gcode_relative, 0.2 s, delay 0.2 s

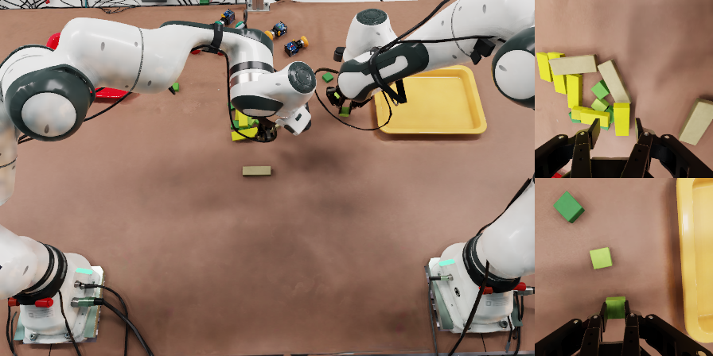R 489 -260 37, -3 -1 -100, -15 -99 2, 27. L 413 14 74, 24 29 -93, -95 -13 -28, 53. Camera -179 -14 1016, 41 0 -91, -2 -100 -1

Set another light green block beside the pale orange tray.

T1 G91 G1 X-0.2 Y0.0 Z-0.8 A0.0 B0.2 C0.0 S0.0
T2 G91 G1 X1.1 Y1.5 Z-5.3 A0.0 B0.0 C0.0 S52.2
